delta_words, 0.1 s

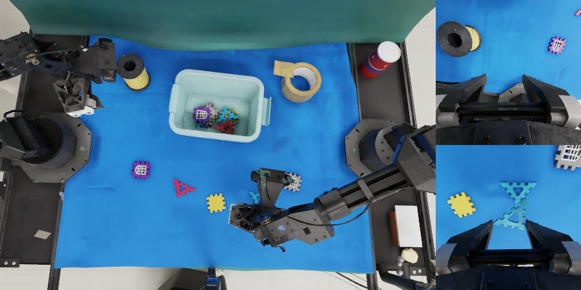R 116 752 -23, -1 99 12, 99 3 -15, 52. L -273 634 265, 20 98 3, 14 0 -99, 60. Camera 819, 2 98 21, 100 -2 0

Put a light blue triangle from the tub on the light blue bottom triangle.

R right 6 down 9 away 3 tipaway 1 tipright 1 close 7 L right 0 tipaway 0 open 1
